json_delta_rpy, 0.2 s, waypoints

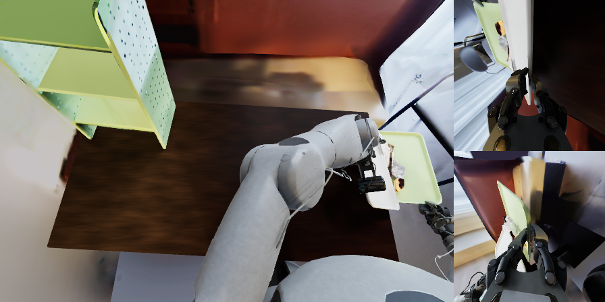R 319 -558 -20, 87 -5 -49, -49 0 -87, 5. L 424 -244 123, 5 -53 -84, -4 84 -54, 4. Camera 138 215 866, 39 -2 -92, 1 -100 3

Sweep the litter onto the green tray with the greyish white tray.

{"right": {"position": {"x": 0.1, "y": 0.0, "z": 0.1}, "grip": 0.00}, "left": {"position": {"x": -16.6, "y": -28.2, "z": -1.3}, "rotation": {"roll": -1.3, "pitch": 0.7, "yaw": 1.9}, "grip": 0.00}}
